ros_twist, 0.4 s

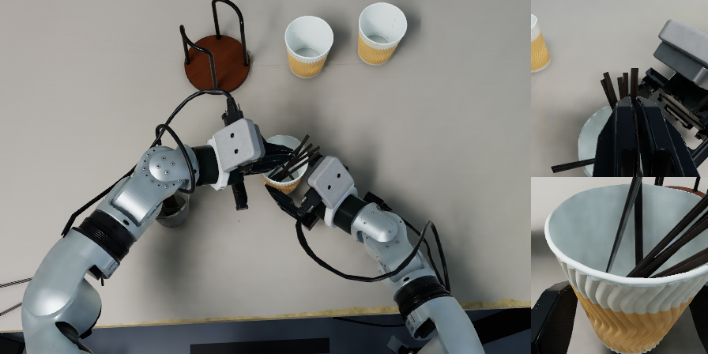R 379 -44 39, 60 76 -26, 79 -62 0, 62. L 374 -41 122, 27 -90 -34, -96 -26 -8, 3. Camera 65 -18 939, 32 0 -95, 1 -100 0

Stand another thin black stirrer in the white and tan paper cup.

right_twist: {linear: {x: 0.000, y: 0.000, z: 0.000}, angular: {x: 0.00, y: 0.00, z: 0.00}}
right_gripper: {position: 0.059}
left_twist: {linear: {x: -0.001, y: 0.001, z: 0.001}, angular: {x: 0.00, y: 0.00, z: 0.00}}
left_gripper: {position: 0.000}
